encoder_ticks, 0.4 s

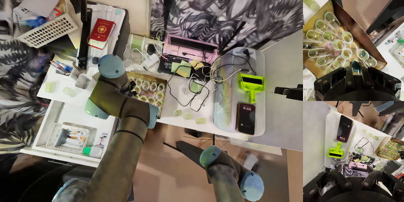R joints 45 -126 112 -95 -71 -40, 373 -365 401, 46 2 -89, 1 100 3, 88. L joints 63 -80 114 -125 -90 -53, 508 198 95, 0 0 -100, -45 89 0, 23. Camera 324 127 722, 19 -11 -98, -14 -99 8
2555,611,3319,967,1244,1594,88,2767,1140,3340,630,1019,1450,23

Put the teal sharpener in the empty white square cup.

2555,611,3319,967,1244,1594,88,2859,1062,3282,724,997,1709,0
